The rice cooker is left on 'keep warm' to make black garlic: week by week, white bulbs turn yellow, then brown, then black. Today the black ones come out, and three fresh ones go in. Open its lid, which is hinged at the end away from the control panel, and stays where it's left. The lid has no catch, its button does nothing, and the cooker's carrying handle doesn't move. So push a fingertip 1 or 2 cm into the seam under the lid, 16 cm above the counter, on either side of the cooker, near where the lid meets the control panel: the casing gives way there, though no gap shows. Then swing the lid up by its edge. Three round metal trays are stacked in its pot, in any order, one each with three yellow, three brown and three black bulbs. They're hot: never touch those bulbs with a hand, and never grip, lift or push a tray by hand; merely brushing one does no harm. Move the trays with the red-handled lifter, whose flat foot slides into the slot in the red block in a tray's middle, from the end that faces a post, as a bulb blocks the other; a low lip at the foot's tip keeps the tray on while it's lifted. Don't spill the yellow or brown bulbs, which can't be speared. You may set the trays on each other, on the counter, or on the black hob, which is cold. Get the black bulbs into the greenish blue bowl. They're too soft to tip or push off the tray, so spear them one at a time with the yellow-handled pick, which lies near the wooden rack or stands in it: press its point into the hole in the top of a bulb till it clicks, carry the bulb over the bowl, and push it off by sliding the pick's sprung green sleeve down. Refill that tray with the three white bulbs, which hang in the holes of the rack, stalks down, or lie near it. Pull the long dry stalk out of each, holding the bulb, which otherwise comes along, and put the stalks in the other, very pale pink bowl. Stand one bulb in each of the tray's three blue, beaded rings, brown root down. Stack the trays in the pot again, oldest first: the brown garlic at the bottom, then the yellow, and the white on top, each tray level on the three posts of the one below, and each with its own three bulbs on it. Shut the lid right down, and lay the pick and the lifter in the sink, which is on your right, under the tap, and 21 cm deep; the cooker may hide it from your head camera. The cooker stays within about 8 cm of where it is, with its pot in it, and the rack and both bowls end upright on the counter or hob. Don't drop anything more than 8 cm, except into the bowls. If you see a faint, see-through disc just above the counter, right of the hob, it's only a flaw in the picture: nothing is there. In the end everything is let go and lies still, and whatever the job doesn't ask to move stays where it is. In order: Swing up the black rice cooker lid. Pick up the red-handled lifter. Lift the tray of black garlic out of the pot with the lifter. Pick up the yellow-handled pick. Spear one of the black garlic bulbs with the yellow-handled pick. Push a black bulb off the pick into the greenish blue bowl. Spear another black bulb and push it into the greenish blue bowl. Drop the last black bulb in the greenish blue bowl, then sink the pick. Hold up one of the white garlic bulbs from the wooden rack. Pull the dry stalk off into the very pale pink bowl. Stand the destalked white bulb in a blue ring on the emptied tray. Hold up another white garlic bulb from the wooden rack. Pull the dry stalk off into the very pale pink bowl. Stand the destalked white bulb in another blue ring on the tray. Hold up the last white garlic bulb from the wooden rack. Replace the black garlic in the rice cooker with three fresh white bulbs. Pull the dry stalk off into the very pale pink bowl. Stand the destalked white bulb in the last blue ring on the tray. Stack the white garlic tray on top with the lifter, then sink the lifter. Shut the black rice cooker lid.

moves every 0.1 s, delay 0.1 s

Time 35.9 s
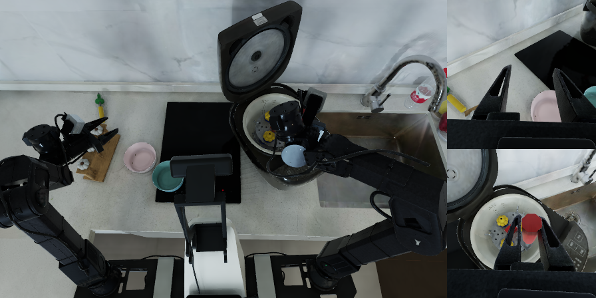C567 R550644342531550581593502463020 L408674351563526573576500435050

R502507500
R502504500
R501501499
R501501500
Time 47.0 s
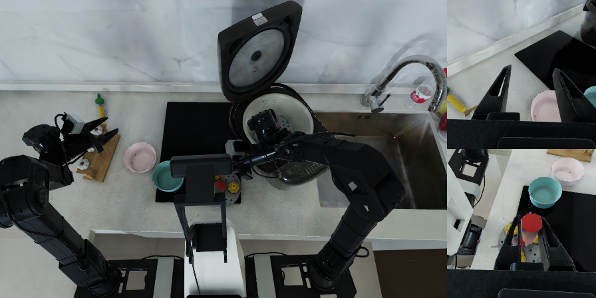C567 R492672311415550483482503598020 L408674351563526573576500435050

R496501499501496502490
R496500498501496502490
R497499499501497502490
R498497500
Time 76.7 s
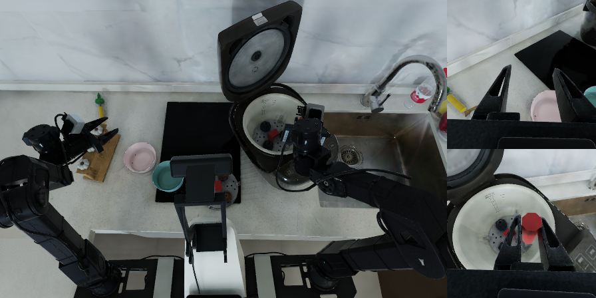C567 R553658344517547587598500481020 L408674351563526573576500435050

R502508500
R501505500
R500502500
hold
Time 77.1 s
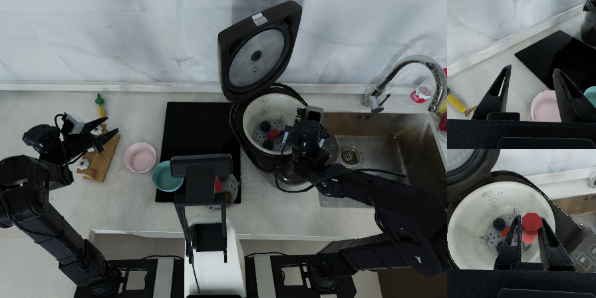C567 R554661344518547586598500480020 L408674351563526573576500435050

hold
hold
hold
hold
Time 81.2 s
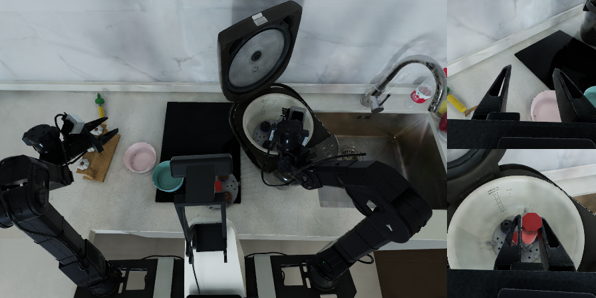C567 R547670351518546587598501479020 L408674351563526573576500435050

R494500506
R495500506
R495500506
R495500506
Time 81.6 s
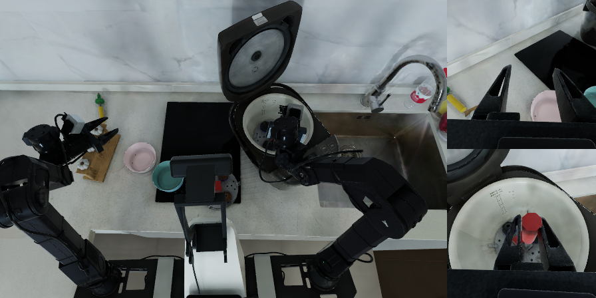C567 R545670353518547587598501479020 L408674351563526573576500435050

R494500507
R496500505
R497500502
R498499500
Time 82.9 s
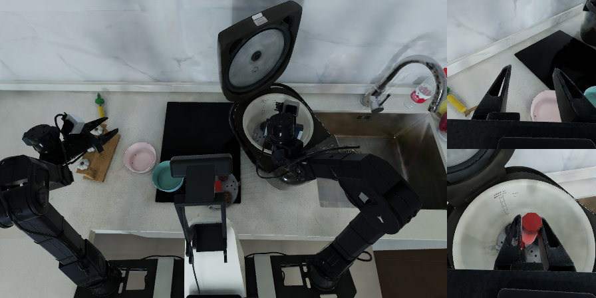C567 R544670355518548586598499480020 L408674351563526573576500435050

R501471501
R501457501502501502490
R501446502504501503490
R502442503505502503490
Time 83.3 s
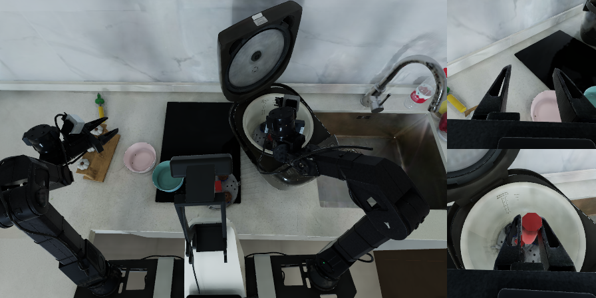C567 R543663354517551584598497482020 L408674351563526573576500435050

R503442502505502503490
R503443502505502503490
R493447499505498503490
R483450495504494502490
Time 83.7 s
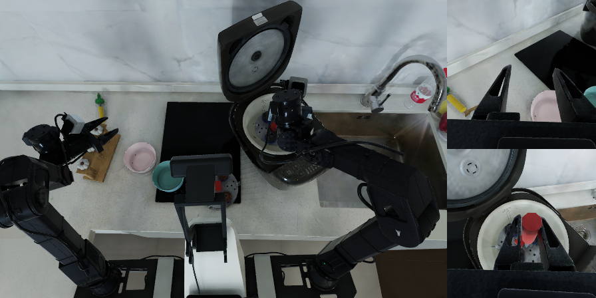C567 R542646354517550585598497482020 L408674351563526573576500435050

R473463492503490502490
R470472491503489502490
R470480491502489502490
R469482490502490502490
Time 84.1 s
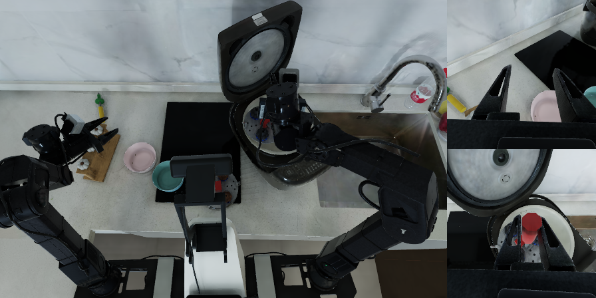C567 R531636350504549587600498496020 L408674351563526573576500435050

R469481490503490503490
R469482491502489503490
R469484493502489503490
R467484494502489503490
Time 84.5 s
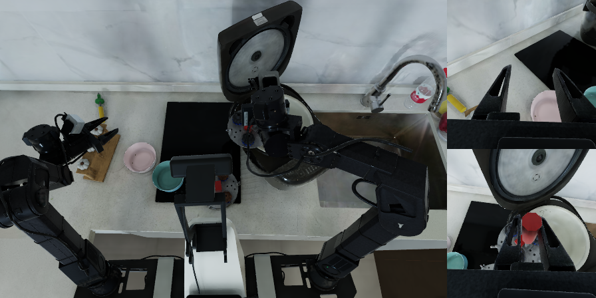C567 R518632346490549587599498513020 L408674351563526573576500435050

R467486494502490503490
R467489498502491503490
R466492502502492503490
R468493504502493503490
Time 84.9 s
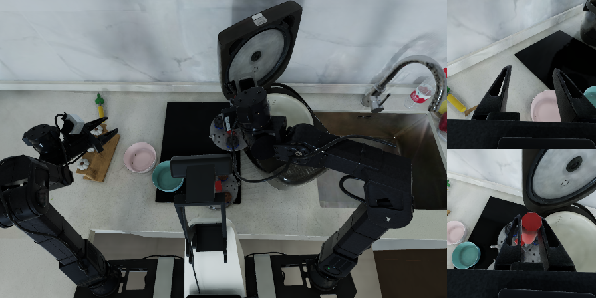C567 R504631343477549584596498528020 L408674351563526573576500435050

R471499510502498503490
R475505517502502503490
R477508519501503502490
R481513517501507502490
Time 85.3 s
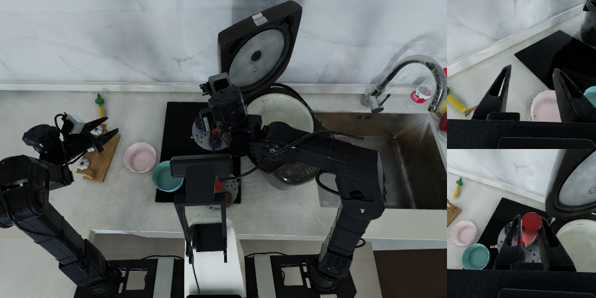C567 R490634345472549583594498533020 L408674351563526573576500435050

R482516514502511503490
R483518512502511503490
R485522506502511503490
R489523502502512503490
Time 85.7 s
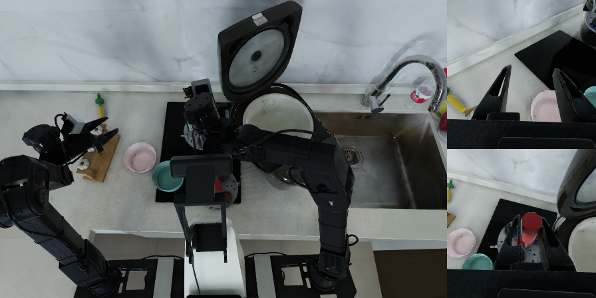C567 R482644350482549585598498522020 L408674351563526573576500435050

R490523499502511503490
R494527497501511502490
R498528496501511502490
R500525497501510501490
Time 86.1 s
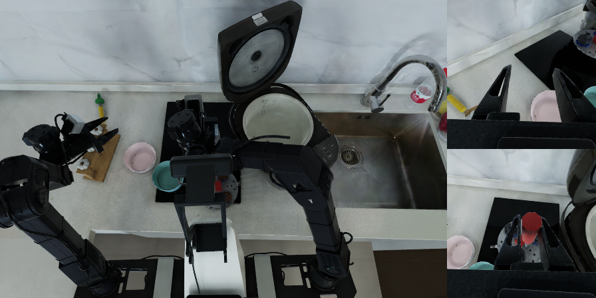C567 R478657348494548587600499507020 L408674351563526573576500435050

R500513499502507502490
R502508501502506502490
R505506502502506503490
R506507502502506502490
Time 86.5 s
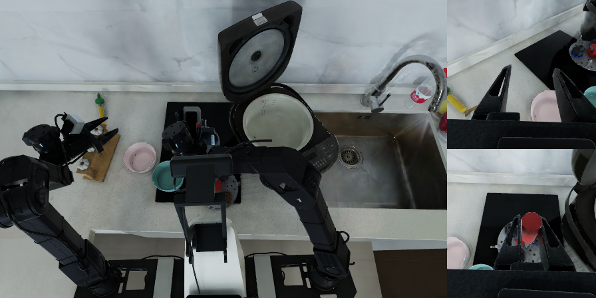C567 R478666347501548588600499500020 L408674351563526573576500435050

R507507503502506502490
R507504503502505502490
R506501504502505502490
R506499504502505502490
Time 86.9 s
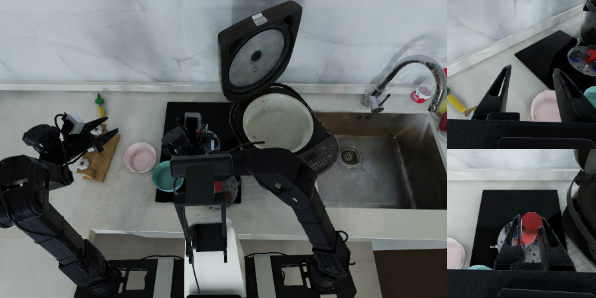C567 R478671346505548588600498496020 L408674351563526573576500435050

R506499505501505502490
R506499505502505503490
R506498505502504502490
R505496504502503502490
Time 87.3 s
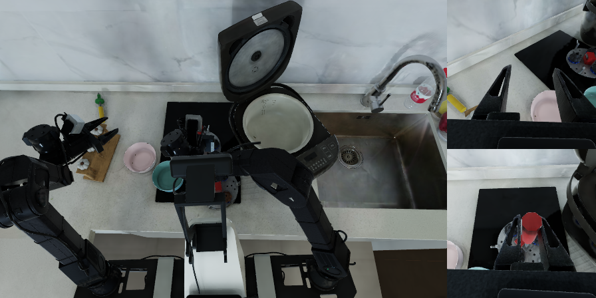C567 R479674346507548587600499493020 L408674351563526573576500435050

R505493504502503502490
R505492505502503502490
R505491505502503502490
R505491505502503502490
R505491505502503502490
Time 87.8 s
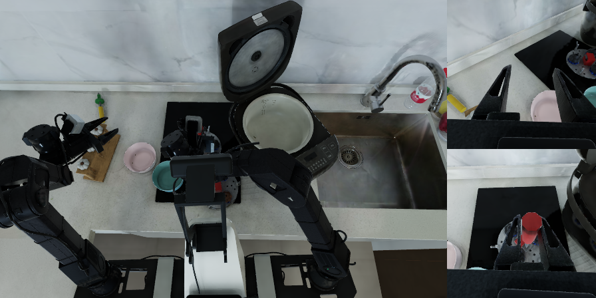C567 R479675346508548587600498492020 L408674351563526573576500435050

R504492504501502502490
R503494502
R502496501
hold
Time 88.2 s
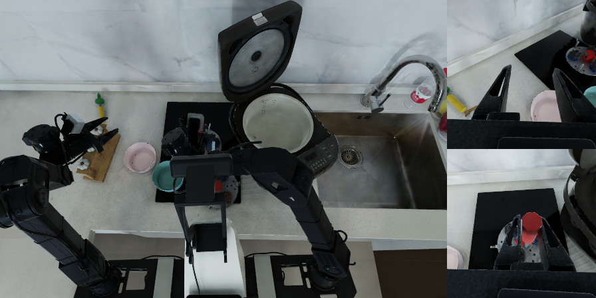C567 R480673347509547588600500490020 L408674351563526573576500435050

hold
hold
hold
hold
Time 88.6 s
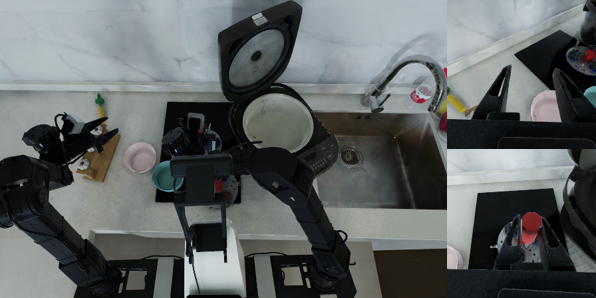C567 R480673347509547588599500490020 L408674351563526573576500435050

R500510499
R500518498
R501522496
R500521496
R499517497
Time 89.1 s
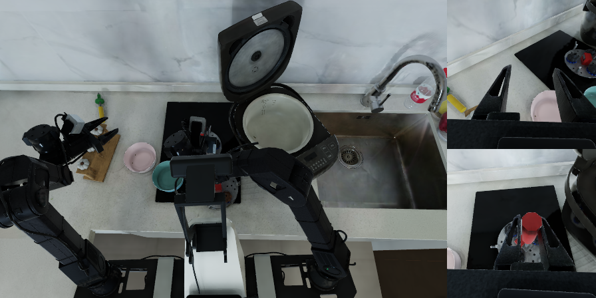C567 R481678347509547588599502489020 L408674351563526573576500435050

R499514499
R499512499
R499512499
R499511498
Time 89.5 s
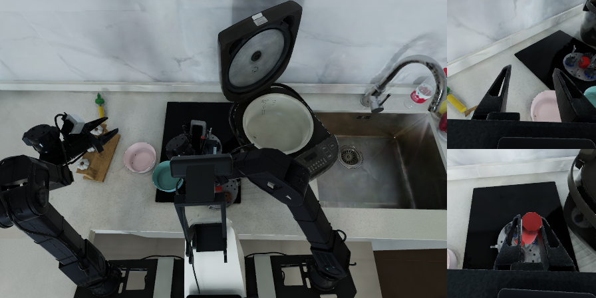C567 R481682347509547588599502489020 L408674351563526573576500435050

R499512498
R499511499
R498509499
R499508498499498498490
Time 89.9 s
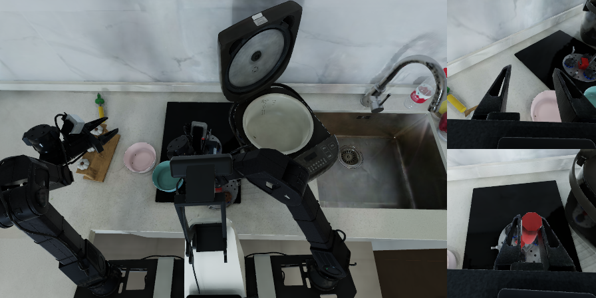C567 R481683347509546588599503488020 L408674351563526573576500435050

R499508497498498497490
R499508497498498497490
R499507498
R499505499
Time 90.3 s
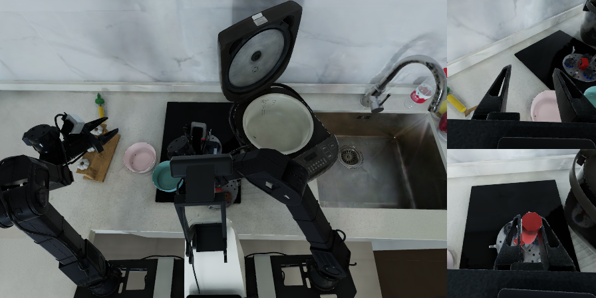C567 R481684347509547588599501489020 L408674351563526573576500435050

R499504499
R500502499
hold
hold
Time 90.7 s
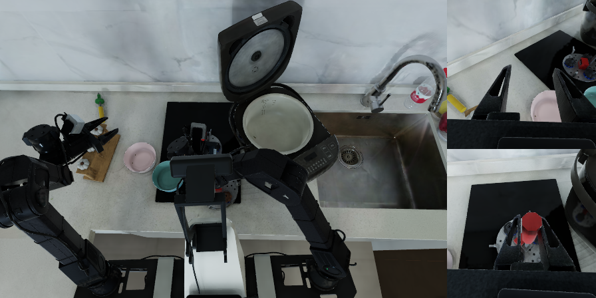C567 R480685347509547588599500489020 L408674351563526573576500435050

hold
R503500493500500501490
R506499487
R509499484
R508499483
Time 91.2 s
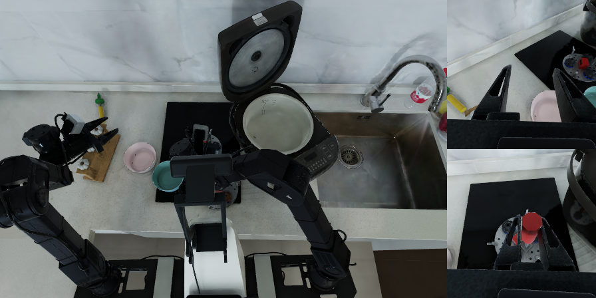C567 R482685344509547588599501489020 L408674351563526573576500435050

R506499487
R503498492
R501493496
R500486498
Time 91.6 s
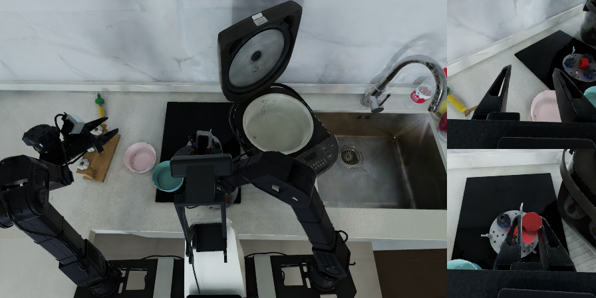C567 R485685340509548587600499490020 L408674351563526573576500435050

R500472497501499501490
R500460497501497501490
R504464491501490502490
R509475486501484503490
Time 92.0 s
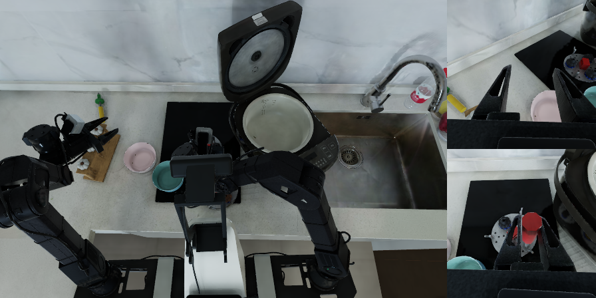C567 R486676339506548588600498495020 L408674351563526573576500435050

R515486483501482502490
R517489483501483501490
R517488483500483502490
R516488483500482502490
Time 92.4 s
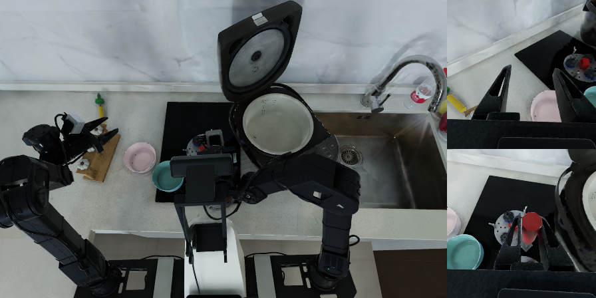C567 R490671333482547586598499520020 L408674351563526573576500435050

R517488483501483501490
R517488483501483501490
R516488483500483501490
R517487484500483502490
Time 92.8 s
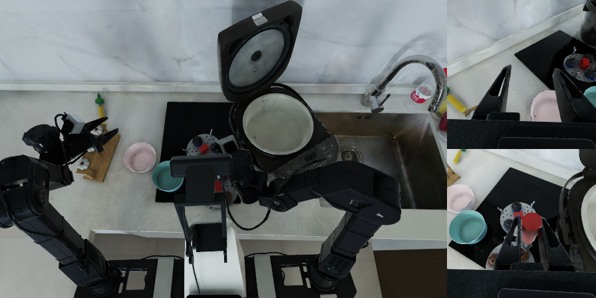C567 R495667326459547578589499546020 L408674351563526573576500435050

R517488484500483501490
R518488484501483501490
R516488485501484501490
R515490488500487501490
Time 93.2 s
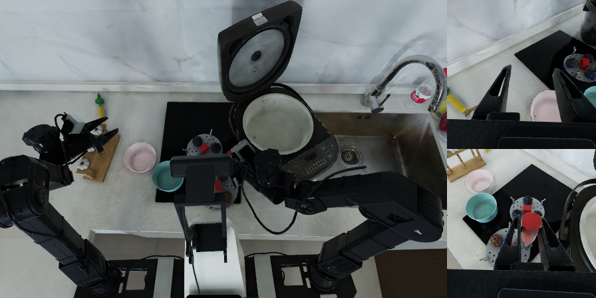C567 R501664319440547564573500568020 L408674351563526573576500435050

R511492491500490501490
R508498496500494501490
R505504498500497501490
R504507498500498500490
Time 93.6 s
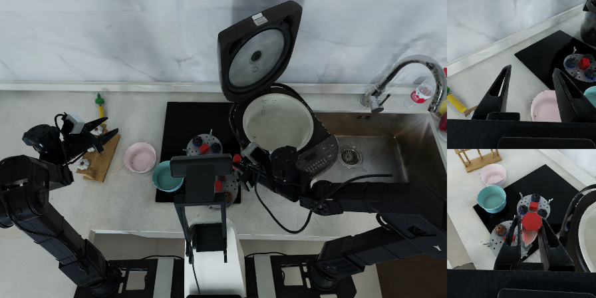C567 R504662315431547555563501578020 L408674351563526573576500435050

R503505498501498501490
R503504499501498501490
R503505499501498501490
R502504499500498501490
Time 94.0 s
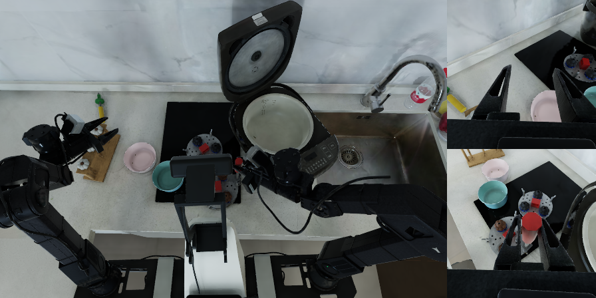C567 R505666314429547553560500580020 L408674351563526573576500435050

R501502500
hold
R500498501
R500498501
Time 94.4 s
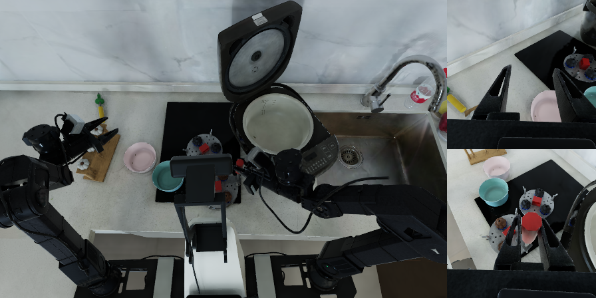C567 R506667314428547551559501581020 L408674351563526573576500435050

R500498501
R500498501
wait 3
R492501496501501500490
R486503493
R483507488499500501490
R490508491
R495509495
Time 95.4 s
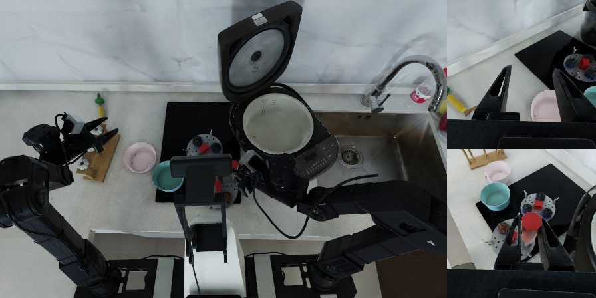C567 R502667312429545554560500580020 L408674351563526573576500435050

R499511498
R500512498
R501513498
R500511499499499498490
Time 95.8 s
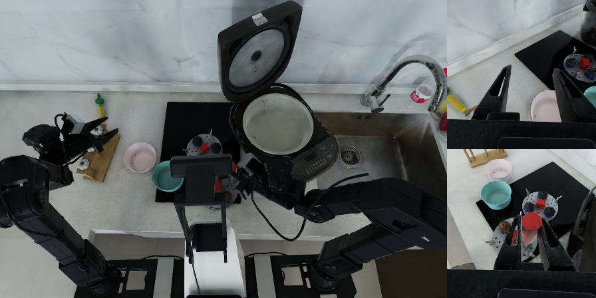C567 R501670312429545554560500580020 L408674351563526573576500435050

R500511500
R501510500
R501508499
R501505499
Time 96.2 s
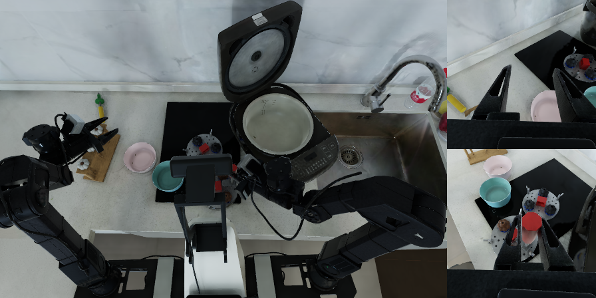C567 R501672312429546553560500580020 L408674351563526573576500435050

R500503499
R500503499
R500502499
R500502499
R500502499
R500502499
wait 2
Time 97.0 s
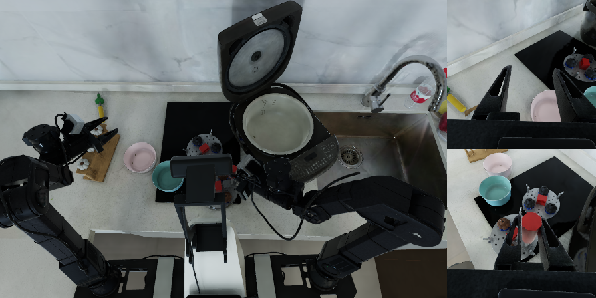C567 R502673312429547553560500580020 L408674351563526573576500435050

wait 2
R497502499
R495505497
R495505497
R495504497
